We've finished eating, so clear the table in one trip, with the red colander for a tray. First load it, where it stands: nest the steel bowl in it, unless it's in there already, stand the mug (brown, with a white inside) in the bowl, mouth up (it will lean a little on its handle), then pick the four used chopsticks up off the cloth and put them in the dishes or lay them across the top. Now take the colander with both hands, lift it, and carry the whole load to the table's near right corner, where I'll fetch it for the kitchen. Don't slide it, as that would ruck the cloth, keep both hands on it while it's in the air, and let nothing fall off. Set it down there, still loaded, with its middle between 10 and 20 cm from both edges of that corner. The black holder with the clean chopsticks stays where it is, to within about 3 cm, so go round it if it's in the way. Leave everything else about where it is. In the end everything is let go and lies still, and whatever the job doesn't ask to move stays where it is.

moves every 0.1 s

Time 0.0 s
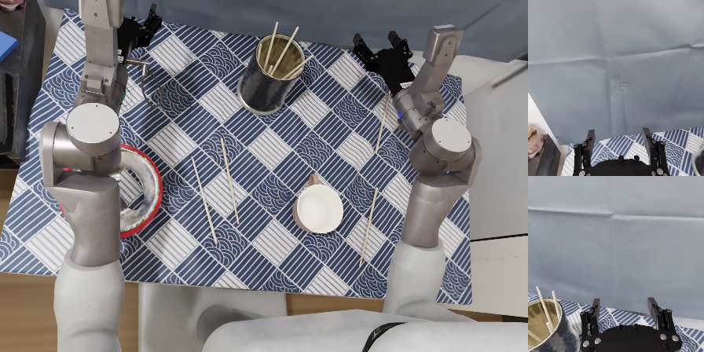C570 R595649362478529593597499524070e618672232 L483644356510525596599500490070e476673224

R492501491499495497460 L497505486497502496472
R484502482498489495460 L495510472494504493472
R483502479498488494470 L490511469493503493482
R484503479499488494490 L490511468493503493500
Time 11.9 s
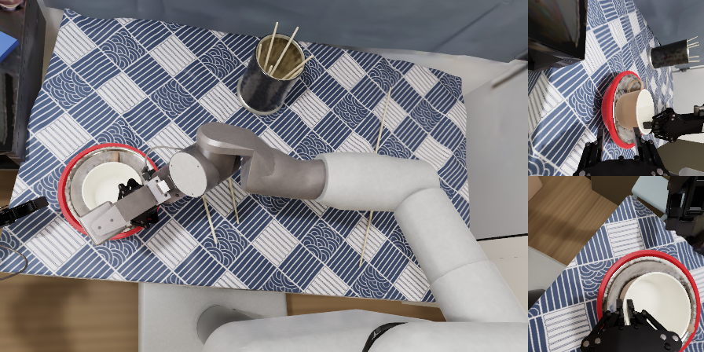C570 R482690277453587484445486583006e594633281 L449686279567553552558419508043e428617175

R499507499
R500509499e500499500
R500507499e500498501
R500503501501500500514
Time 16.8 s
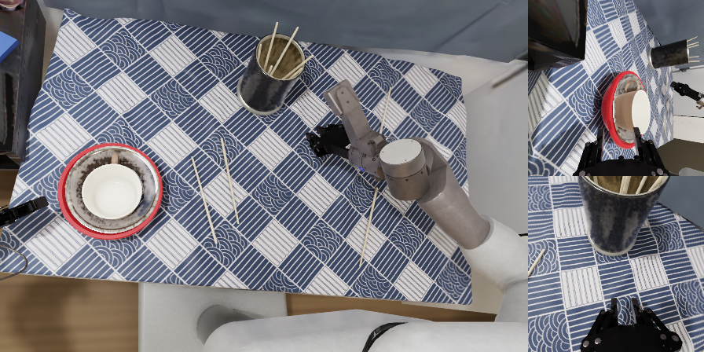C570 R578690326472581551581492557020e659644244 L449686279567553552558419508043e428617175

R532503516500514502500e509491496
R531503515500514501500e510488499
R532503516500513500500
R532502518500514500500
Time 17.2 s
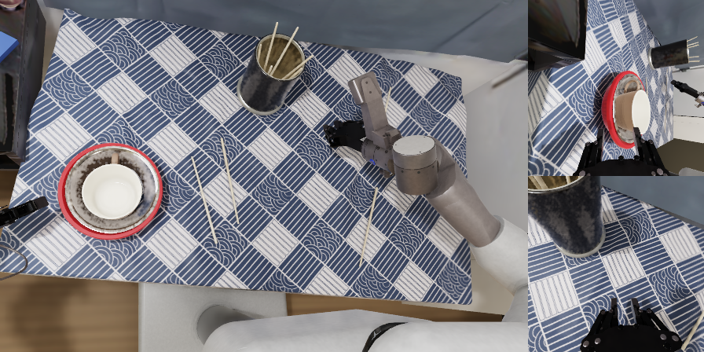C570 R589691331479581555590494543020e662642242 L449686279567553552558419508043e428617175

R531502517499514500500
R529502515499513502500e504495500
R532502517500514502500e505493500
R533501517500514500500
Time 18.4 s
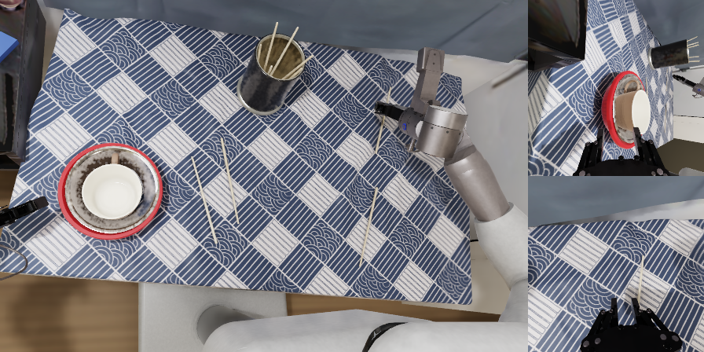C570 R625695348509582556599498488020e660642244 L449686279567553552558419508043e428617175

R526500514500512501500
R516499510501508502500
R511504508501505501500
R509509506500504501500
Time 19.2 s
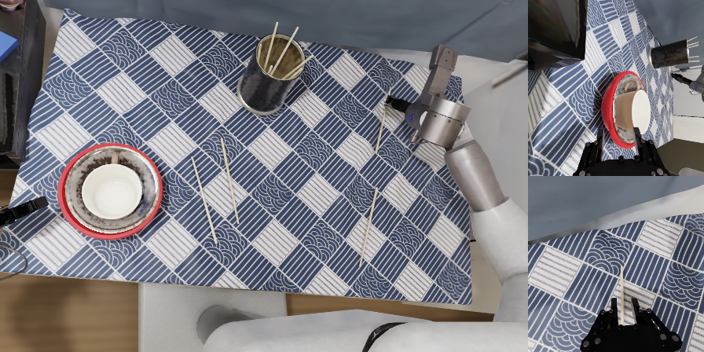C570 R636699354516582554596500472020e658644246 L449686279567553552558419508043e428617175

R504506503500503500500
R504505503
R504504502
R503502502
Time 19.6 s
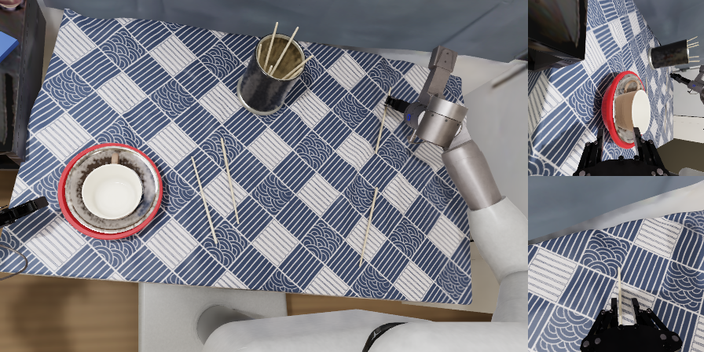C570 R637701354517583554595499470020e657645246 L449686279567553552558419508043e428617175

hold
hold
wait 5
R498502501500501501500
R497505502
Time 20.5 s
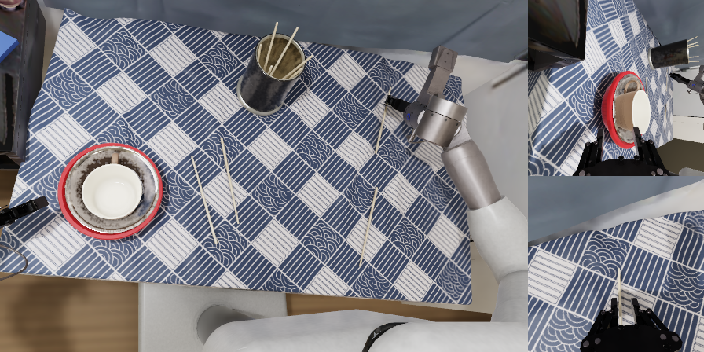C570 R637702355517582554595500469020e657645246 L449686279567553552558419508043e428617175

R498504501
R498504501
R498505502500501500500
R498505502
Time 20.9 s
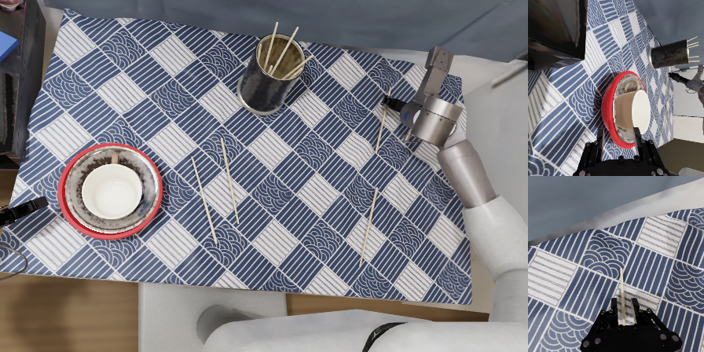C570 R636704356517583554595500468020e656646247 L449686279567553552558419508043e428617175

R499504501
R500503500
R500504500
R500504499
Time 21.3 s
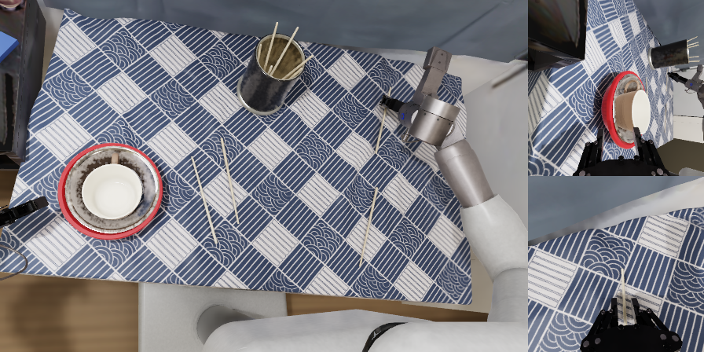C570 R636705356518582554595500468020e655646247 L449686279567553552558419508043e428617175

R500505499
R500505499
R500505499
R500505499
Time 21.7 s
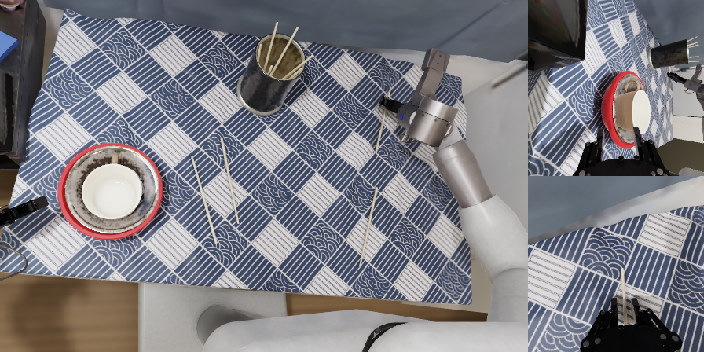C570 R636706356518582554595500468020e655647247 L449686279567553552558419508043e428617175

R500505499
R500505498
R500505498
R500500500
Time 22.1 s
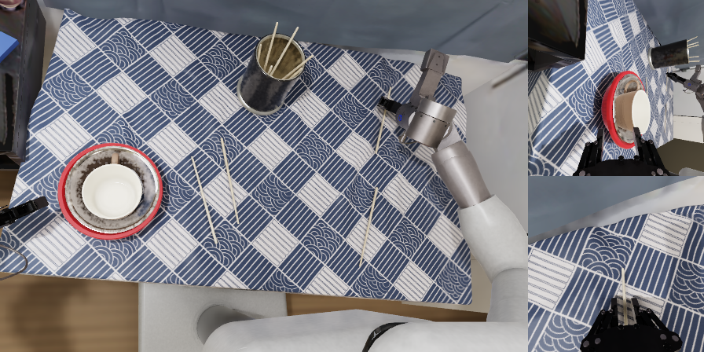C570 R636707356518582554595501468020e655647247 L449686279567553552558419508043e428617175

hold
hold
hold
R500502500500500500489
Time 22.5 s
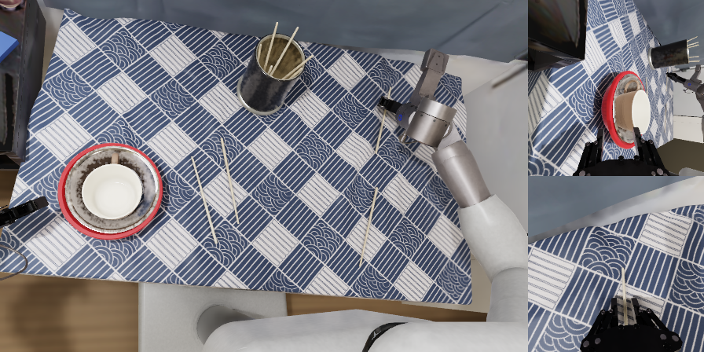C570 R636707356518582554595500468020e655647247 L449686279567553552558419508043e428617175

R500503500501500500489
R500504500500500500484
R500504499500500500491
R500502499
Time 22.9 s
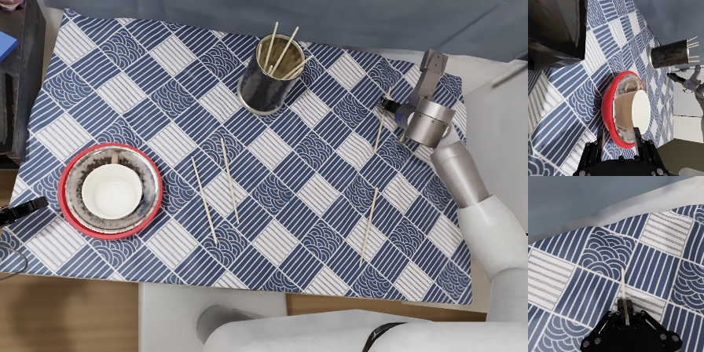C570 R636708357518582554595501468003e654647247 L449686279567553552558419508043e428617175

R500502499
R501495499
R501487500
R502476505
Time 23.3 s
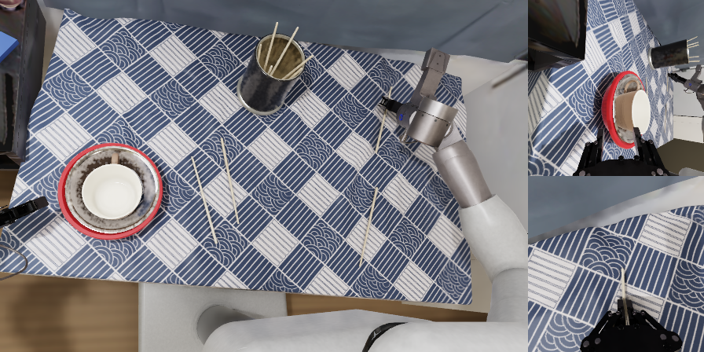C570 R636705356518583554595501468003e655646248 L449686279567553552558419508043e428617175

R503469508
R503478506
R502491503
hold
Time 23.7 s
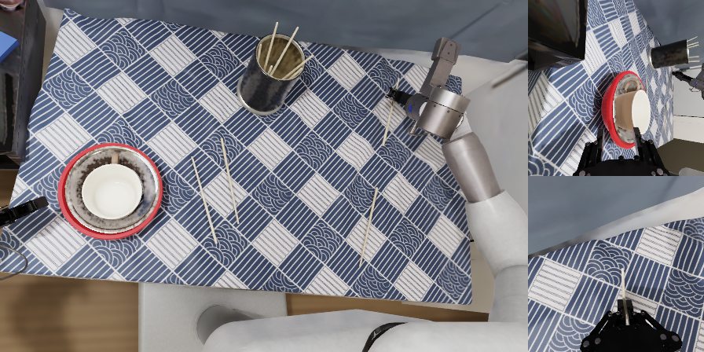C570 R637698358517582554595501468003e655645249 L449686279567553552558419508043e428617175

hold
R488495493499497500498
R475491486499495501498
R470489484500494501498
R471490483499494501498
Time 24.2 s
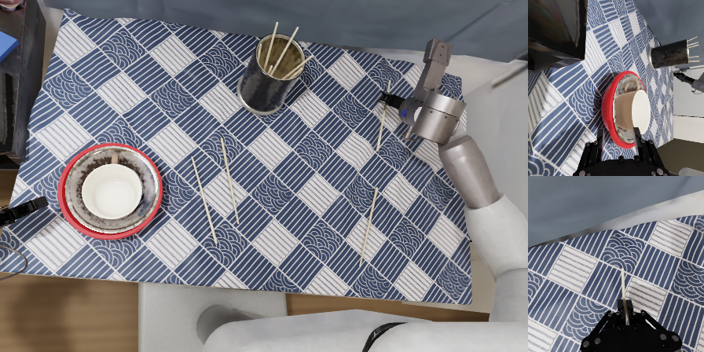C570 R629696354514583554596501473003e656645248 L449686279567553552558419508043e428617175

R470490483499494501498
R471490484500494501498
R470491483499494501498
R469490482499493501498
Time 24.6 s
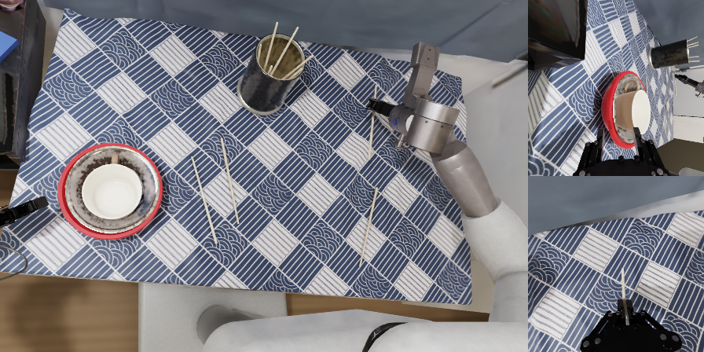C570 R618692347509584554598502481003e656646247 L449686279567553552558419508043e428617175

R469490484500493501498
R470491484499494501498
R468491482499494501498e502494506
R468490484500493501498e503491508
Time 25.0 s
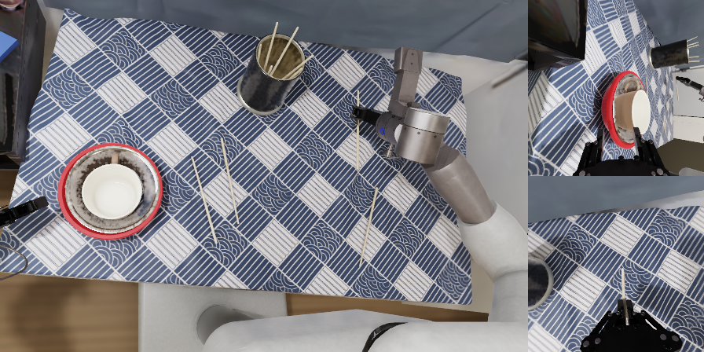C570 R603687340502585553600504491003e655646248 L449686279567553552558419508043e428617175

R472488485500493501498
R471488484499494501498
R470489484499494501498
R469488485500494501498
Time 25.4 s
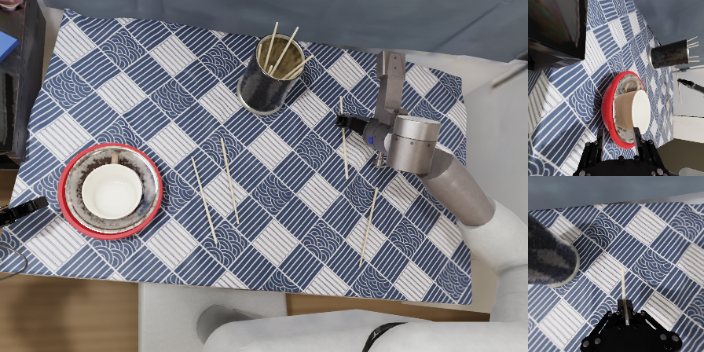C570 R593684334496586552600505499003e655643251 L449686279567553552558419508043e428617175

R471487485500494501498
R472487486501494500498
R472487486501494500498e501472521
R471487485500493500498
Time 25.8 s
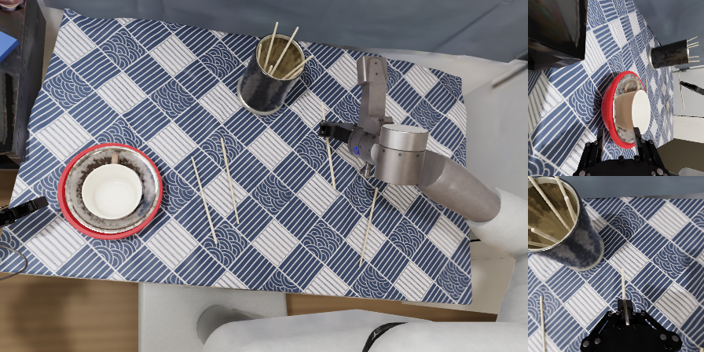C570 R579680326490586550599507508003e656632260 L449686279567553552558419508043e428617175

R473486487500494501498
R470487486500494501498
R469488485500493501498e490475522
R470488486501493501498
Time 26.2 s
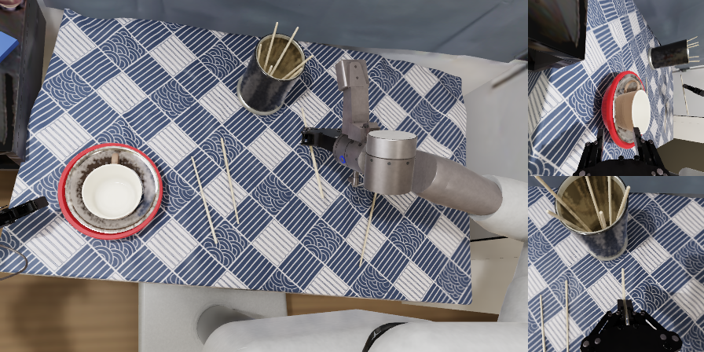C570 R568675320485586548598508516003e653624267 L449686279567553552558419508043e428617175

R470488487501494500498
R467490485499494501498e482480522
R468489487500493501498
R468489488501493501498
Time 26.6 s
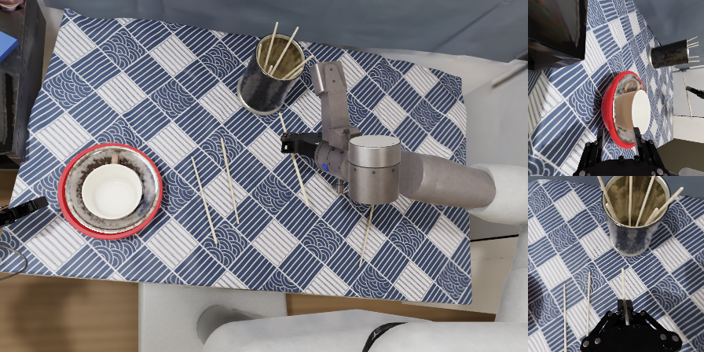C570 R555672314480586546596510525003e647618275 L449686279567553552558419508043e428617175

R466492486500494501498
R467492487499494501498e477483518
R468492489500494501498
R466492491501493502498
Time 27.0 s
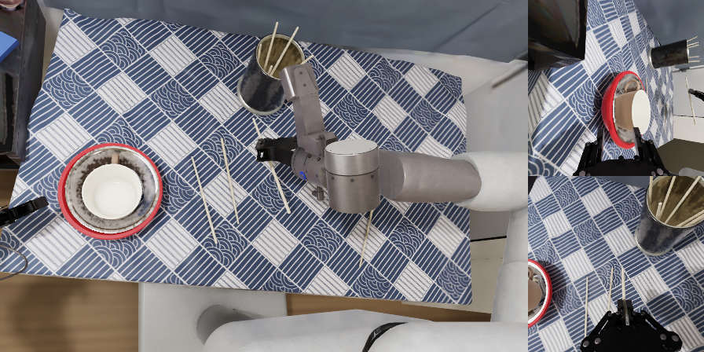C570 R542669309474586543594511533003e638614281 L449686279567553552558419508043e428617175

R467494489501493502498
R466494490504492503498e479487511
R464494490507491505498e481486509
R467494492508492505498
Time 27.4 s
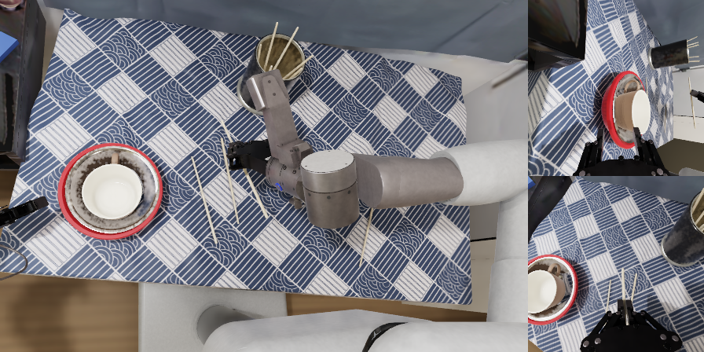C570 R528666306465582546589514544003e630611285 L449686279567553552558419508043e428617175

R467496490508491505498
R464497490508491506498
R466499489506491506498e481495506
R466500490506491505498e480493505
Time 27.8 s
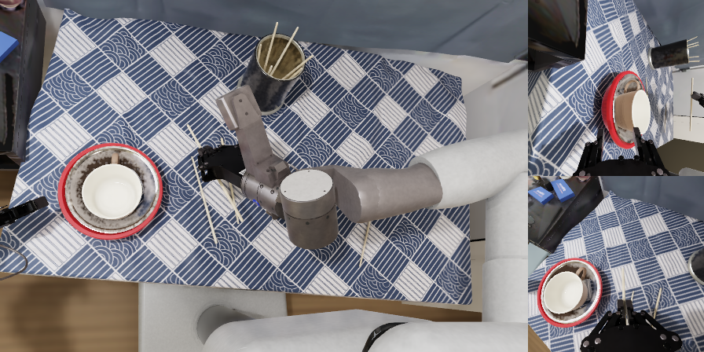C570 R515665302453574548582516555003e623611287 L449686279567553552558419508043e428617175

R466497494509491505498
R466498493508492505498
R466500493507492505498
R463501493507491506498
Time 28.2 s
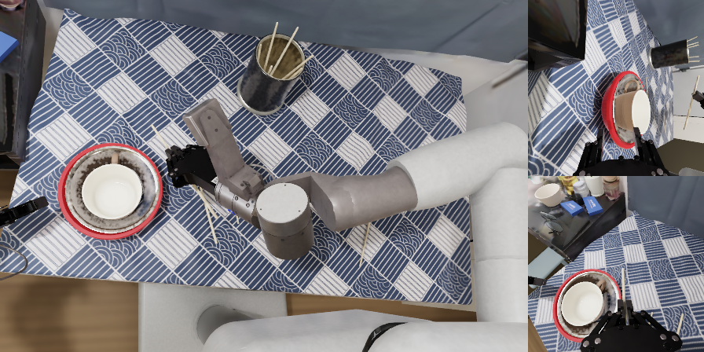C570 R502663301442564551574514566003e615611288 L449686279567553552558419508043e428617175

R465502493506492505498
R466502494506492505498
R464500494507491506498
R466501495507492505498
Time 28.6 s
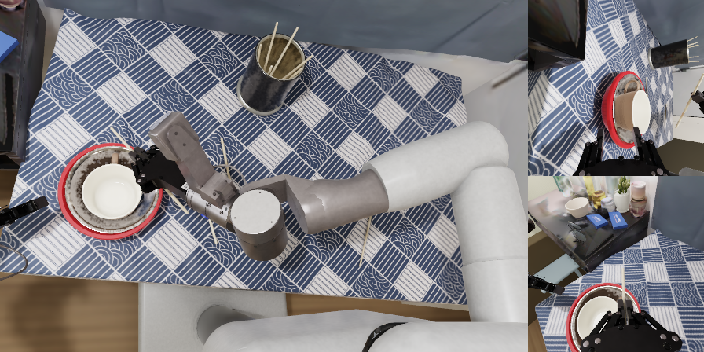C570 R487663299431553549564512576003e607613289 L449686279567553552558419508043e428617175

R466502495507492505498e481516497
R464501494508491506498e482519495
R466503494506492505498
R466502494506492505498
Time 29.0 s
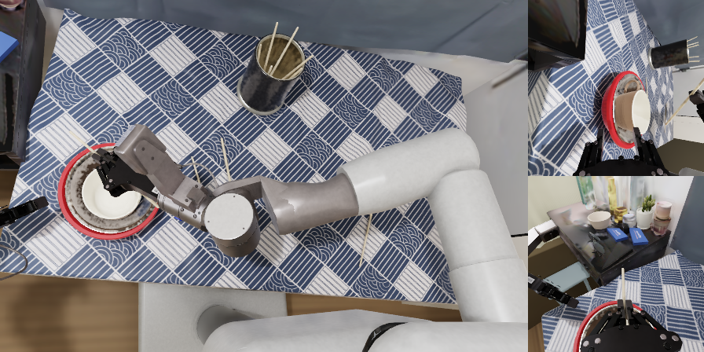C570 R471662297421541545552507585003e599619287 L449686279567553552558419508043e428617175

R464501495508492506498
R466502495507492505498e482520492
R472514494506493504498e486528489
R478524494504495504498
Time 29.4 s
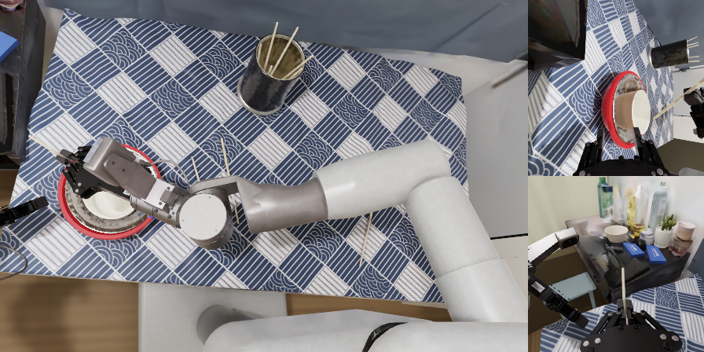C570 R458665295413530540542501591003e592625284 L449686279567553552558419508043e428617175

R487522494502496502498
R496520496
R501519499e504522491
R503520497e506525490
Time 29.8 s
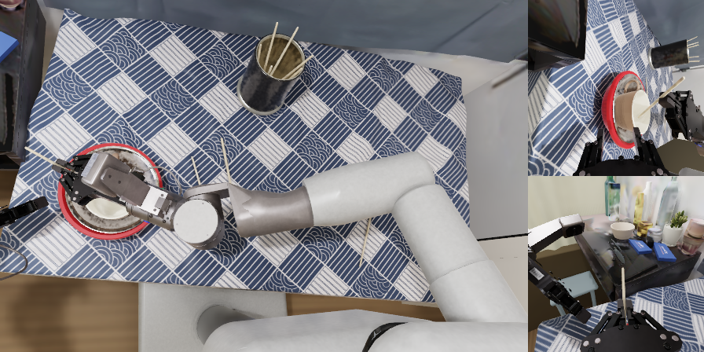C570 R456672294412529538539499592003e591631282 L449686279567553552558419508043e428617175

R504518499
R502513499
R501509499
R500508499e503513493
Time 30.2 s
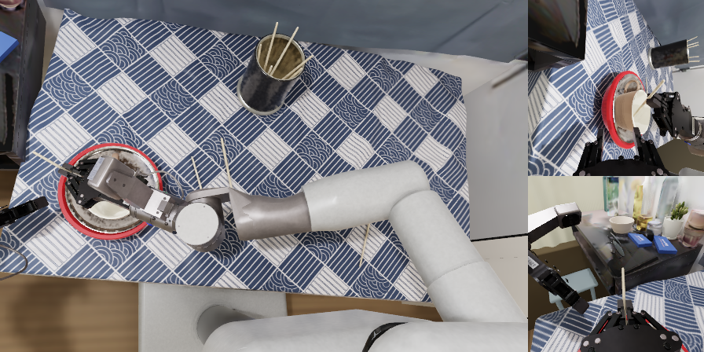C570 R457677294412529538540500592003e591635280 L449686279567553552558419508043e428617175

R500508499e503515492
R501509500
R501508501
R500506500
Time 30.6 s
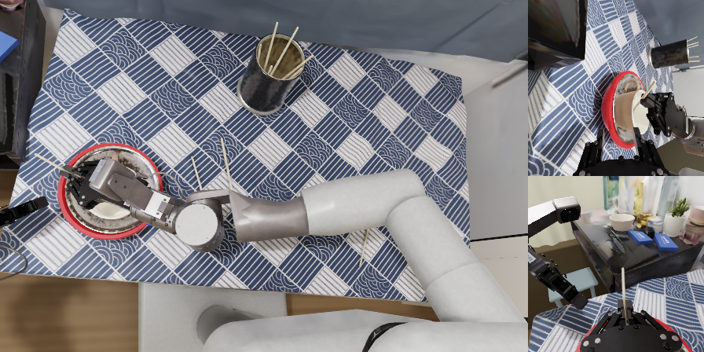C570 R457680294412529538540500592003e592640278 L449686279567553552558419508043e428617175

R500504499500500500514e502510494
R499502499500500501513e503511494
R500501500499501501510
hold
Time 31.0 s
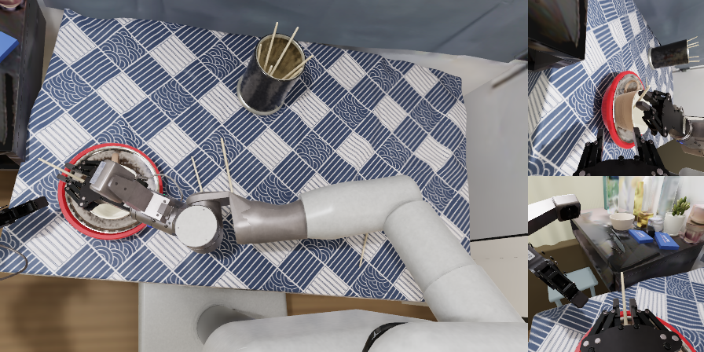C570 R457681294412529538540500592015e593642276 L449686279567553552558419508043e428617175

hold
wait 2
R508484497497500493500
R515468494494499486500
R523466494498494491506
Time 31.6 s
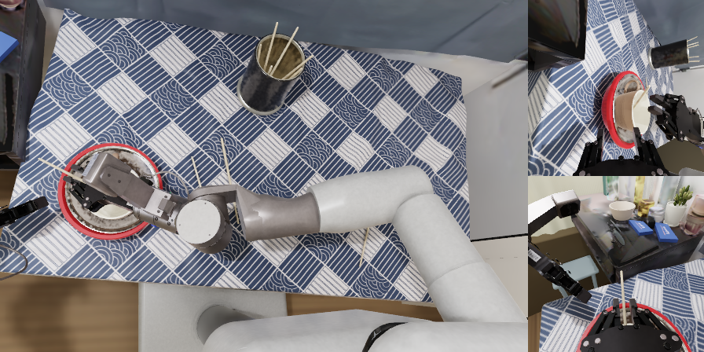C570 R462675291416541535538500592016e596638280 L449686279567553552558419508043e428617175

R531482495502490495506e535488511
R533500498502491494500e535494506
R532501498502492496500
R534502496503491496500
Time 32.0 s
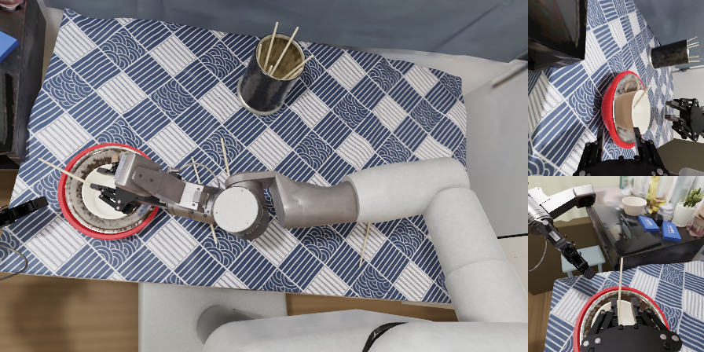C570 R472673289415546525527497596020e608634282 L449686279567553552558419508043e428617175

R535505497503491495500
R535505497503490495500
R537506497503490495500
R536506498503491495500e533487497
